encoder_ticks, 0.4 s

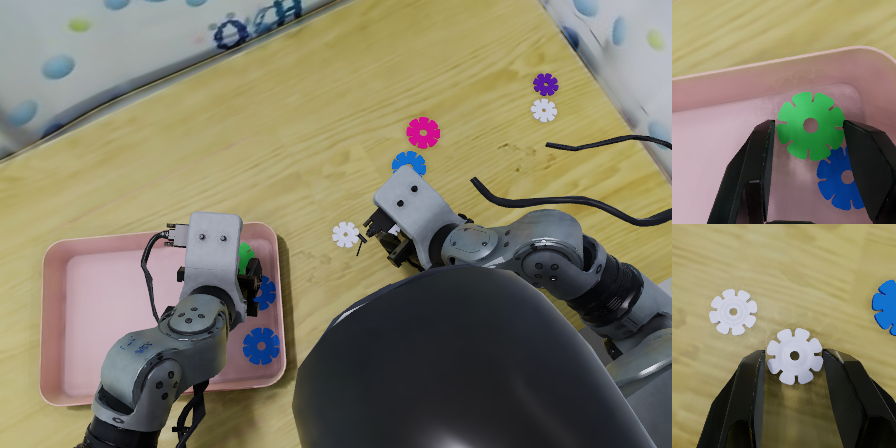R joints -19 -28 15 -35 65 73 -37, 240 -88 29, 57 24 -78, 38 -92 -1, 30. L joints -31 48 -25 -25 -76 61 33, 271 93 29, 53 -30 -79, -48 -88 1, 40. Camera 87 48 713, 25 -11 -96, -39 -92 0
1829,1728,2219,1648,2782,2876,1630,30,1699,2588,1765,1765,1188,2747,2428,40

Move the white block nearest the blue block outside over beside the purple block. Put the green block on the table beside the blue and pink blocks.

1826,1731,2214,1639,2783,2872,1619,27,1693,2594,1773,1759,1189,2740,2427,37
